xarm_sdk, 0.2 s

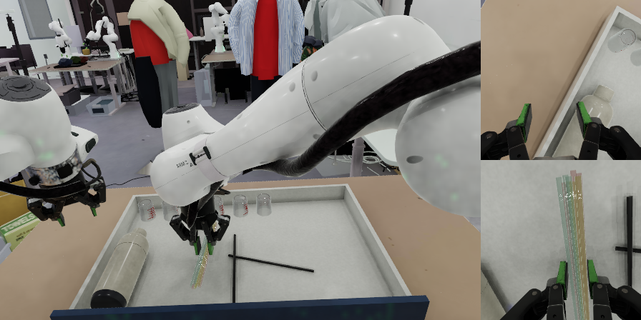R 478 76 43, 1 0 -100, -9 -100 0, 22. L 469 341 158, 37 20 -91, 49 -87 0, 54. Camera -97 -48 556, 89 4 -45, 1 -100 -7
right.set_servo_cartesian([478.2, 76.0, 43.2, 179.8, -0.6, -5.3])
right.set_gripper_position(234)
left.set_servo_cartesian([468.7, 341.2, 157.8, 179.7, -24.9, 29.2])
left.set_gripper_position(570)

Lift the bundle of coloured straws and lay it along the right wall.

right.set_servo_cartesian([477.5, 56.2, 56.7, 179.9, -0.4, -5.2])
right.set_gripper_position(0)
left.set_servo_cartesian([468.7, 341.3, 157.8, 179.7, -24.9, 29.2])
left.set_gripper_position(571)
